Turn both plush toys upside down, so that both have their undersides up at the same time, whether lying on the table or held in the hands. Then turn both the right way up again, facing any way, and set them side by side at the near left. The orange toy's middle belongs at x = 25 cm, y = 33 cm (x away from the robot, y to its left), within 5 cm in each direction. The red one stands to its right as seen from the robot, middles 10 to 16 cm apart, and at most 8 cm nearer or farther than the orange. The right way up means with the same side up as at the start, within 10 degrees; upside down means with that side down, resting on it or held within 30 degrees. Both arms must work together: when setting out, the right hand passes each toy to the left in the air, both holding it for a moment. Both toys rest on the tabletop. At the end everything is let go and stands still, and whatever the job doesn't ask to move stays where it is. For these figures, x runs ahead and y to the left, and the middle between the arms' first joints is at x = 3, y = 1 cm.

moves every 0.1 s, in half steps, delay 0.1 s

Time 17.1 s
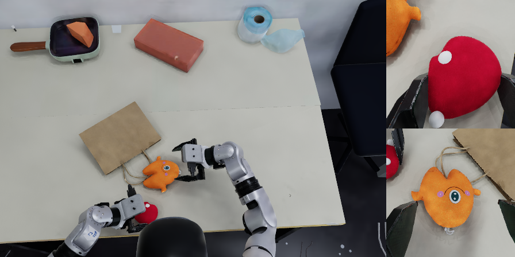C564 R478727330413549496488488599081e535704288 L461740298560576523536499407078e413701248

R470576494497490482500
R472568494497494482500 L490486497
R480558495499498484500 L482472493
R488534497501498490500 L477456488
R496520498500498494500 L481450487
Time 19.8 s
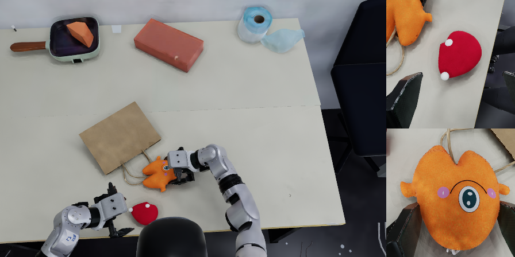C564 R473739329420559491482491598068e528703290 L452725295560576523536500407081e409692243

R517450511528498498490
R521438517538498497490
R527440520544498497490
R529442522546500497490
R529446520548500499490
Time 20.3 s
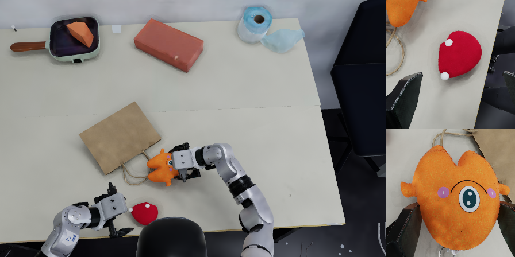C564 R478729332422562506479466592068e537703288 L452725295560576523536500407081e409692242

R531446522548502497490
R529448520550500497490 L504496506508500499500
R529448520550500499490 L507490511514500499500
R533450520550502499490 L515484519528502496500
R531450520550502499490 L518478525538502497500
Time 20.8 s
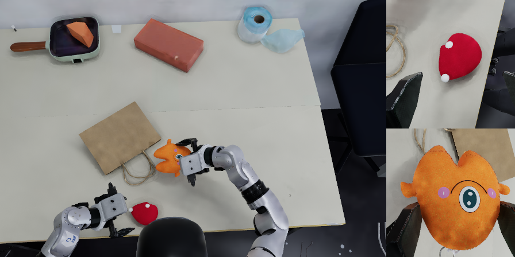C564 R484720336423558527478437574068e545702285 L453724295562574527536504407081e410694241

R533450518550502497490 L518474531546504497500
R533452518550502497490 L520470533548504497500
R533452516550504497490 L522470534550504497500
R533452514552504498490 L522470532550504495500
R535450512552504498490 L524472532550504495500
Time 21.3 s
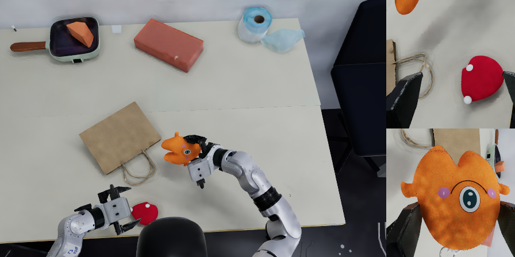C564 R491711339425547547477415548068e551702280 L457718302565558549536533413081e412699238

R537452513552506498490 L524474530548504495500
R535450512550506495490 L524474528548504497500e513520493
R535452510550506495490 L524474528546504497500e512520497
R537452511550506495490 L526474526546504495500
R538454509550506495490 L528474526547504493500
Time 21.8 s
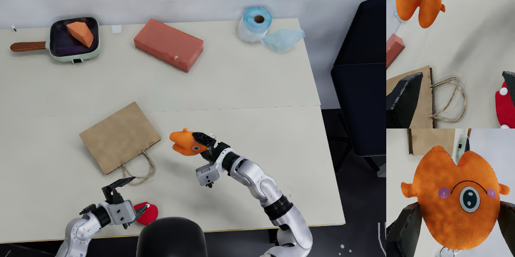C564 R497703340428529563475405516068e557701275 L461712309567535565537560429081e416705236

R536452508553506494490 L528474524548504495500
R538454507553508494490 L528474524548504495500
R538456507551508493490 L528474524546506497500
R538458505551508493490 L530474524546506495500
R538458503551508491490 L531474520544506495500
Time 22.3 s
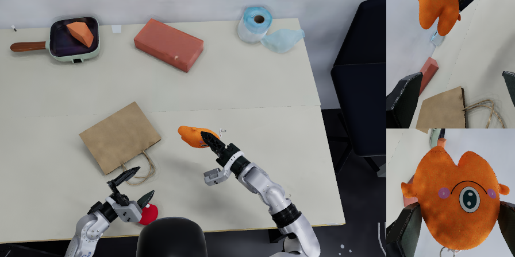C564 R503695341430507571471406482068e560701270 L465706316569508572539579454081e420712239

R540460503551508491490 L531478516542506495500
R540458503551508491490 L525482512536506496500
R542460503551508491490 L523484510530506498500
R544464503551510491490 L518490501516504499500
R544466501551510491490 L514494497508504499500
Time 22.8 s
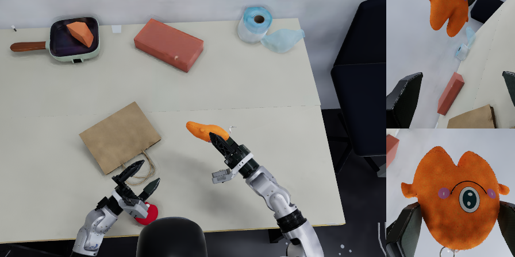C564 R509688340432485572466420451067e561702267 L469703319570490571540588473081e424715244

R544466501549510491490 L512494495
R542466499549510491490 L512494495
R542468499549510491490 L512494497
R540470499549510489490 L512494495
R540472499547510489490 L508494497
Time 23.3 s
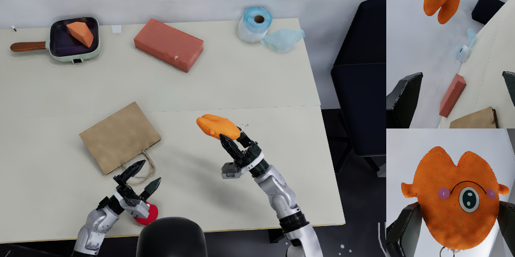C564 R515681339433464565460444428067e561703266 L469703319570489571540588474081e424716244

R538470499545510491490 L506496496
R530476498534508494490 L504498498
R528480498528508494490
R524482498524506494490
R524482500524506496490
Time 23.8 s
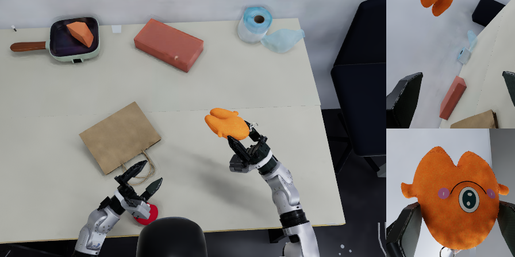C564 R520677338433452556455465417067e560704267 L470703319571488570540588474081e425716244

R524484500522506496490
R524486500520506495490
R524486498522506496490
R520486499516506497490
R516490501510506499490
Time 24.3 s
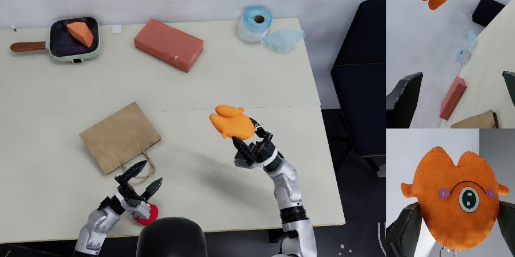C564 R522675338433445550454479414067e559704269 L470703319571488570540588474081e425716244

R512494501504504498490
R510494501
R510494501
R510494501
R508496501
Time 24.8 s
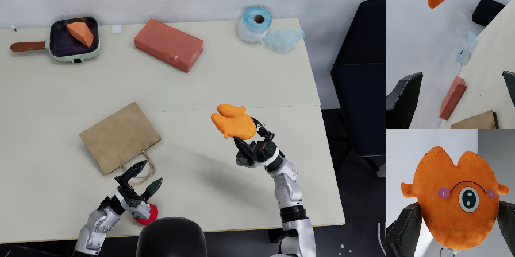C564 R523674338433445550453480414067e558704269 L470703319571488570540588474081e425716244

R504496500
hold
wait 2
R494504500492500499490
R488508497486500501490
R476514494474496502490
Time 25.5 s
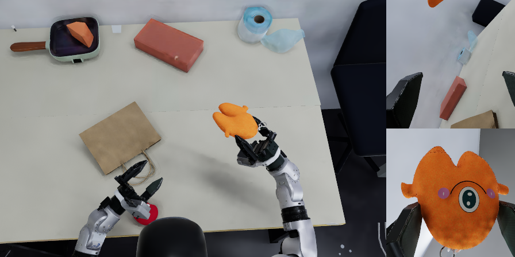C564 R523675338433448552451478416067e559704268 L470703319571488570540588474081e425716244

R472516494466496504490
R466516492460494505490
R465518490456494505490
R463518489456494505490
R462520491456494505490
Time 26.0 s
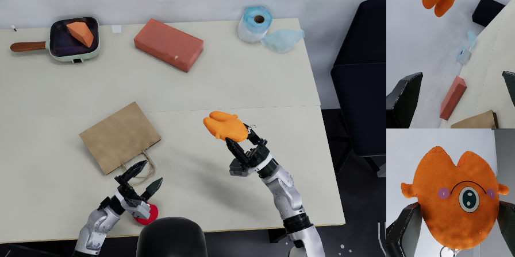C564 R517679337432464564453454425067e563702264 L470703319571488570540588474081e425716244

R462520491454494505490
R463524489454496505490
R463524487454496505490
R463524487453496507490
R465526490452494505490
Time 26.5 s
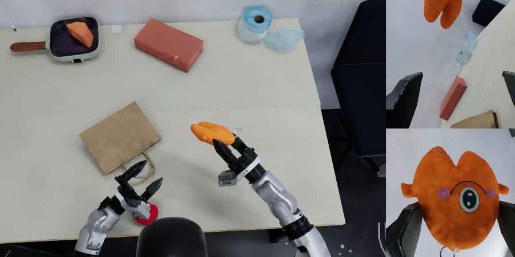C564 R509684335432485572455431443067e564699264 L470703319571488570540588474081e425716244

R463526489452494505490
R461528487452494503490
R463528487452494505490
R463530487452494505490
R463532487452494505490
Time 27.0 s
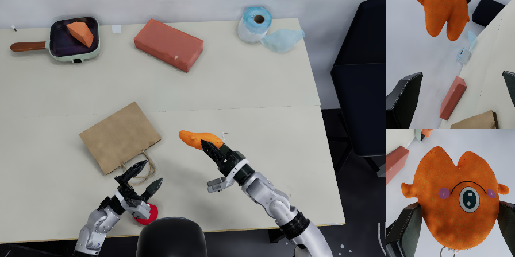C564 R501688333430507571458415468067e564697267 L470703319571488570540588474081e425716244

R463532487450496503490
R463530487450496505490
R463530487452496505490
R467530488456496505490
R475526490466496504490
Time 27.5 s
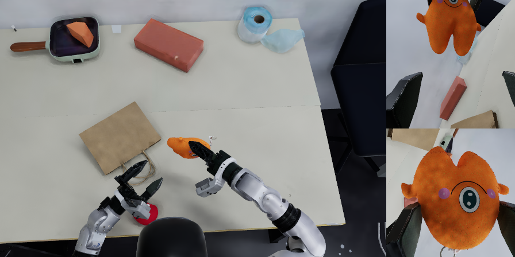C564 R494693331428528564461408496067e561697273 L470703319571488570540588474081e425716244

R478522493470496502490
R482518495474498502490
R482516495476498502490
R482516495478498502490
R482514495478498502490
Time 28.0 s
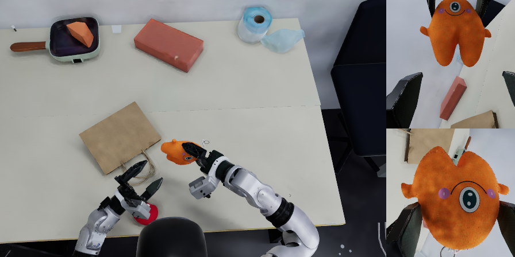C564 R490696330427538557461409512067e558697277 L470703319571488570540588474081e425716244

R482514495478498502490
R486512495484498503490
R490508497490498501490
R494504498
R494502498
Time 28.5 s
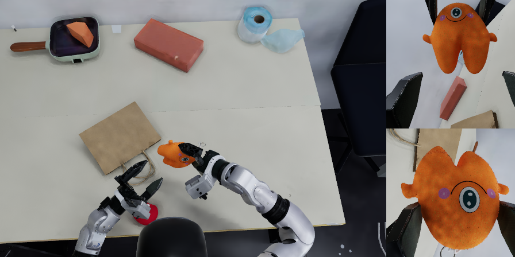C564 R488697329427543553461410520067e556697279 L470703319571488570540588474081e425716244

R494502498
R494500498
hold
hold
hold
